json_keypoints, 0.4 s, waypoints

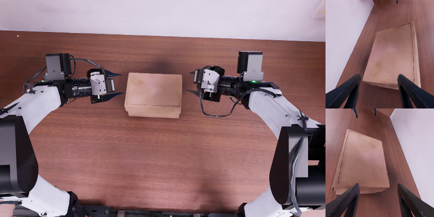R 405 -88 182, 34 84 -42, 87 -11 49, 54. L 392 150 169, 40 -82 -41, -86 -19 -48, 53. Camera -4 -18 802, 45 3 -89, 5 -100 0
{"right": {"points": [364.2, -188.8, 232.2, 372.8, -83.6, 164.1, 437.3, -91.7, 200.4]}, "left": {"points": [343.7, 248.5, 218.1, 360.6, 143.5, 151.5, 423.7, 157.2, 186.4]}}

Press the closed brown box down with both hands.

{"right": {"points": [365.7, -188.5, 251.9, 374.5, -80.5, 188.2, 438.0, -89.1, 225.9]}, "left": {"points": [345.6, 251.6, 249.9, 368.5, 145.7, 186.3, 428.8, 160.6, 226.3]}}
